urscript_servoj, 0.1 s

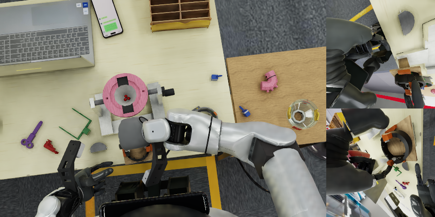R joints -48 -10 82 -83 75 33 -24, 269 14 118, 9 -1 -100, 28 96 1, 84, tips 79 54 137, 79 152 144, 46 91 76, 21 106 83, 1 113 79. L joints 13 13 -32 -92 35 7 31, 210 108 85, 10 -99 -8, -25 -10 96, 99, tips 69 -54 120, 64 -175 124, 32 -104 59, 13 -114 66, -8 -116 61. Camera 140 -43 1233, 20 -2 -98, -12 -99 0
servoj([-0.8414, -0.1757, 1.4352, -1.4414, 1.3065, 0.5763, -0.4271]) # right
rq_move(37) # right
set_thumb([0.079, 0.054, 0.137]) # right
set_index([0.079, 0.152, 0.144]) # right
set_middle([0.046, 0.091, 0.076]) # right
set_ring([0.021, 0.106, 0.083]) # right
set_little([0.001, 0.113, 0.079]) # right
servoj([0.2214, 0.2198, -0.5548, -1.6019, 0.6150, 0.1232, 0.5352]) # left
rq_move(16) # left
set_thumb([0.069, -0.054, 0.120]) # left
set_index([0.064, -0.175, 0.124]) # left
set_middle([0.032, -0.104, 0.059]) # left
set_ring([0.013, -0.114, 0.066]) # left
set_little([-0.008, -0.116, 0.061]) # left

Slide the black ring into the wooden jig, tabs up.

servoj([-0.8527, -0.1686, 1.4245, -1.4901, 1.2964, 0.6222, -0.4256]) # right
rq_move(35) # right
set_thumb([0.079, 0.055, 0.137]) # right
rq_move(18) # left
set_index([0.064, -0.176, 0.124]) # left
